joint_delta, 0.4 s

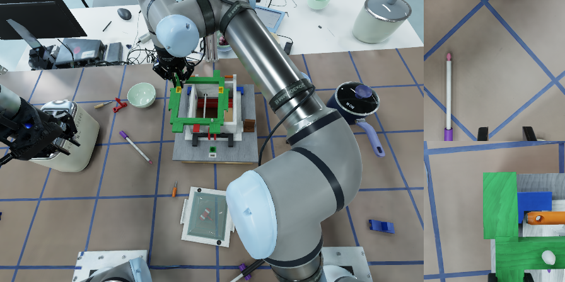R joints 117 -42 33 -81 -89 31, 655 112 253, -2 2 -100, -7 -100 -2, 20. L joints -70 -73 -104 -93 90 152, 392 373 334, 0 0 -100, -76 65 0, 28. Camera 182 -28 795, 41 4 -91, -2 -100 -6

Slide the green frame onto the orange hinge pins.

R499499509492501500480 L500500500500500500499
